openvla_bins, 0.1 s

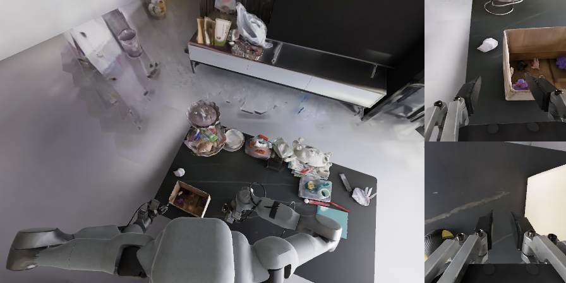R 73 444 1190, -32 49 81, -90 -44 -9, 25. L -292 348 1162, 25 -28 93, 93 32 -16, 60. Camera 1403, -1 -43 -90

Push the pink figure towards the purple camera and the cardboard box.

128 128 128 128 128 128 65 128 128 128 128 128 128 152
